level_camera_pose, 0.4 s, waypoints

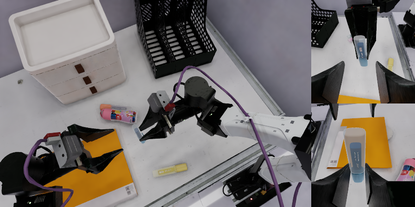R -42 586 138, -90 7 -42, -42 9 90, 24. L -106 526 107, 88 1 48, 48 -2 -88, 54. Camera 761, 0 93 37, 100 0 0
R490646284410507458458509590024 L473631277588501548548498412054

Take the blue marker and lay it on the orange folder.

R486641284412501453453502588000
